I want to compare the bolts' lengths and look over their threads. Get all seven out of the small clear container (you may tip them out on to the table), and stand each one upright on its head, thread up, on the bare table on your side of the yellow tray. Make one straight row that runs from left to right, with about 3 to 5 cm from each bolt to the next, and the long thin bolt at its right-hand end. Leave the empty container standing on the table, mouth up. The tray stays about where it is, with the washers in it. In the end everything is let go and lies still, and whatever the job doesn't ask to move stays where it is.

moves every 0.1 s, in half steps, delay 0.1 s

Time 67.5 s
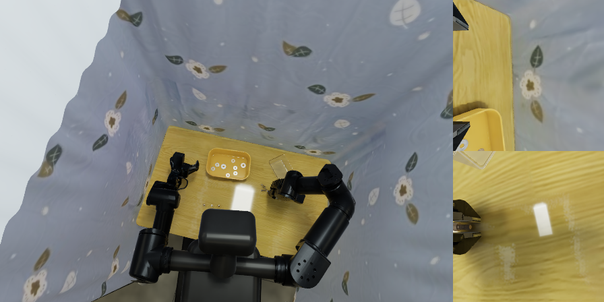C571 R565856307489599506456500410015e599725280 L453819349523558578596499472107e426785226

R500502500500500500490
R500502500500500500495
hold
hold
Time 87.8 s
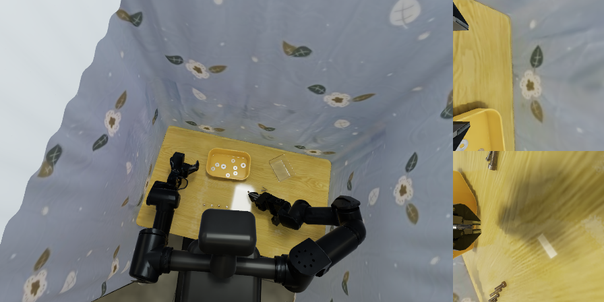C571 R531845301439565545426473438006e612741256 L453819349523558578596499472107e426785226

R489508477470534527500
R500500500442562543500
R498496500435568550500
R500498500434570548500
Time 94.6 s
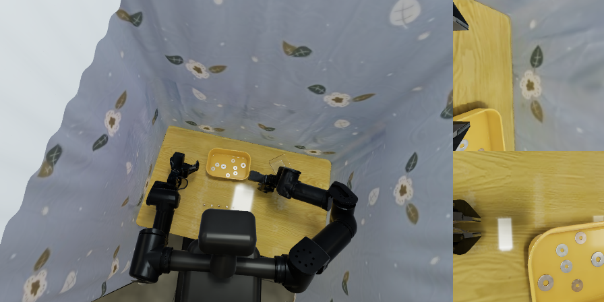C571 R550850314477597506527500596015e605742265 L453819349523558578596499472107e426785226

R504500489497496494500
R505500491497496494500
R507500491495496495500
R507500495497496496500
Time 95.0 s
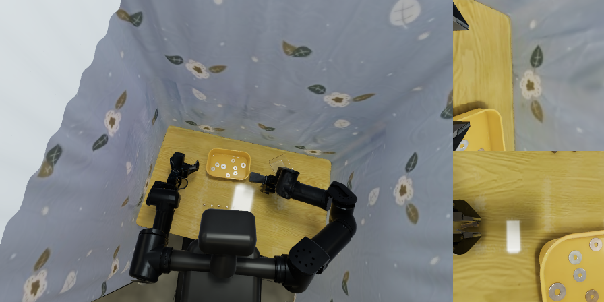C571 R552850311481598502525503597015e605742266 L453819349523558578596499472107e426785226

R509500495497496494500
R506500497
R498498502508452499500
R498498502516404500500
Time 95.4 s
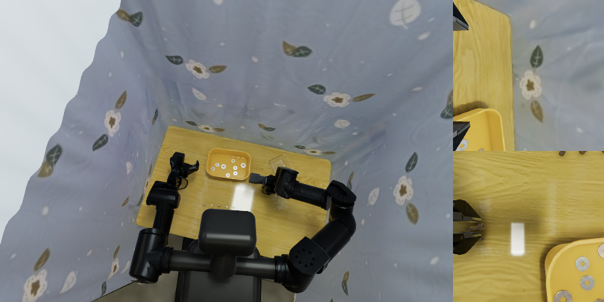C571 R553851311483599501509500600015e605740267 L453819349523558578596499472107e426785226

R505498495518392497500
R510496501518394497500
R510496502518394497500
R509496505520394497500
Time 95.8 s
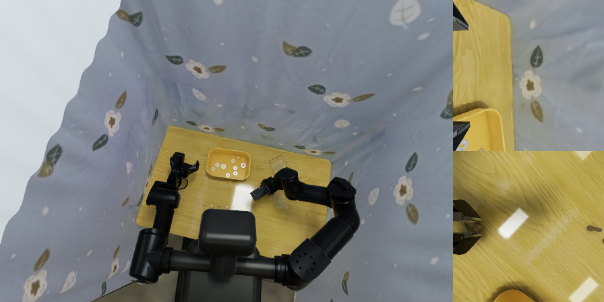C571 R553851310483599500433488574015e605734271 L453819349523558578596499472107e426785226

R505496505520394497500
R503496508518394497500
R501496508518392497500e469480537
R501496508520392497500e469480533
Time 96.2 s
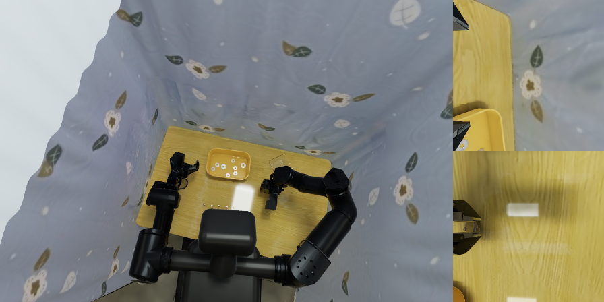C571 R554851310484599501401484500015e600728278 L453819349523558578596499472107e426785226

R497496505518394497500
R496494503516394498500
R496494501516392498500
R498494498518392497500
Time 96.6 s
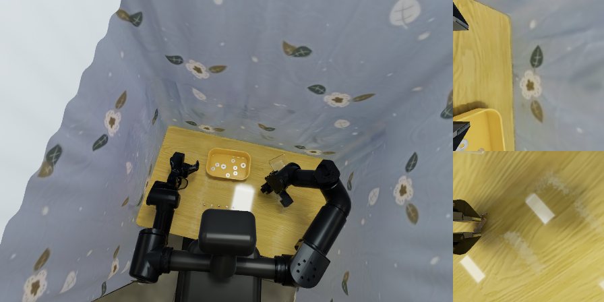C571 R554851311484599501433490427015e594724284 L453819349523558578596499472107e426785226

R495494497516392500500
R497496494516392498500
R499498496510440499500
R499498494500486500500
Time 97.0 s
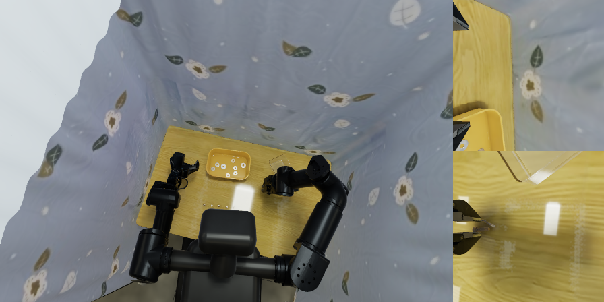C571 R554851311484599502493500400015e590719287 L453819349523558578596499472107e426785226

R498498498
R498496500
hold
hold
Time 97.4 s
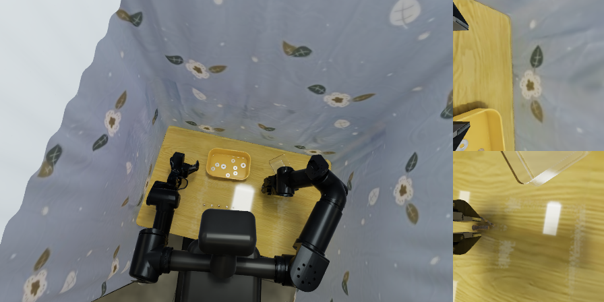C571 R554851311484599501493500400015e589719288 L453819349523558578596499472107e426785226

R497500496
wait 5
R494502499500500500505
R488504500500500500505
R488504500
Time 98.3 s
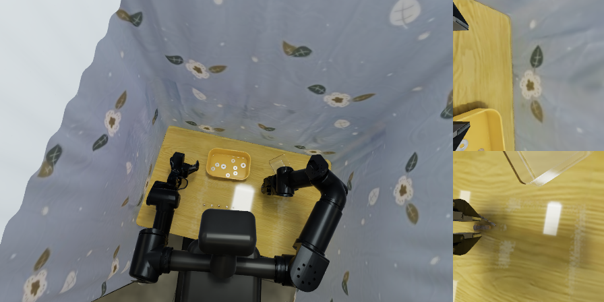C571 R553851311484599501494500400018e589719288 L453819349523558578596499472107e426785226

R490506499
R490508501
R490506501
R492508501
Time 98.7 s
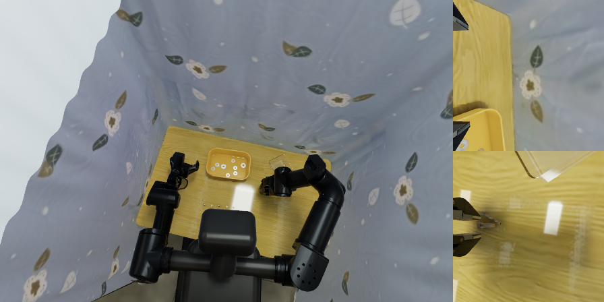C571 R550852310483599501494500400019e587720289 L453819349523558578596499472107e426785226

R492510501500498500500
R494508501
R494508501
R496510503
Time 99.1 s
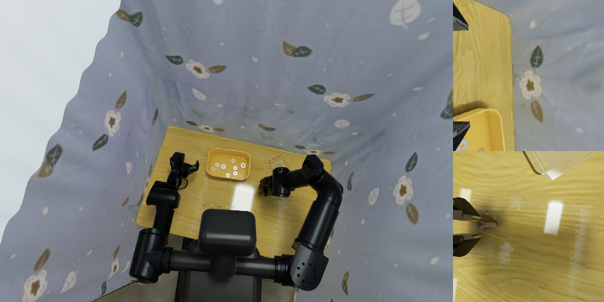C571 R549854310484599500495500400019e586721289 L453819349523558578596499472107e426785226

R498512502
R498512502
R498508500
R498506502
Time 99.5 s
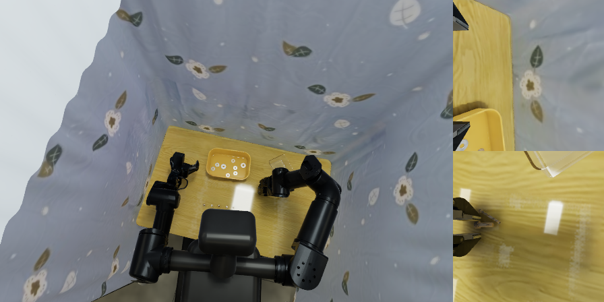C571 R549856310484599500495499400019e585723289 L453819349523558578596499472107e426785226

R499504504
R498504502
hold
R500500500
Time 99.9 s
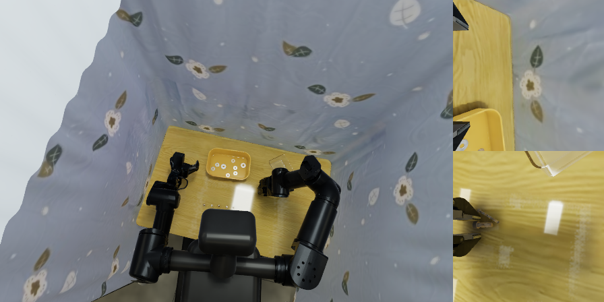C571 R549856310484599500495500400019e585723289 L453819349523558578596499472107e426785226

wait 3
R500502500500500500486
R500502500500500500486
R500502498500500500492
R501502496
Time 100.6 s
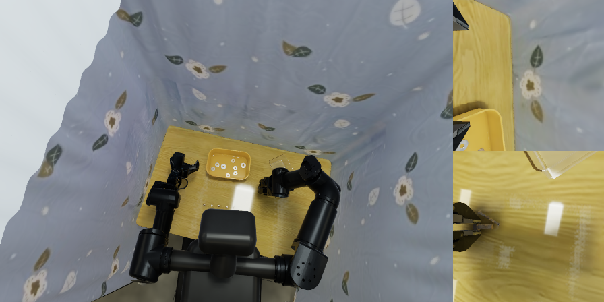C571 R549856311483599501495500400009e585723289 L453819349523558578596499472107e426785226

R501502496
R501502496
R501502496
R501502496
R501502496
R501502496
R495500493
R490498489
R480498485
R472498486
